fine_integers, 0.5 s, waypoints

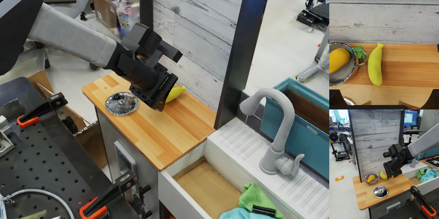R 580 108 50, 61 7 -79, 8 -100 -2, 49. Camera 238 -378 626, 43 56 -71, 79 -61 0
57997,10829,4987,-29268,-1058,-10030,4867

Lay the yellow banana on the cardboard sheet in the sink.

59109,12929,6888,-28036,-2299,-11364,5018
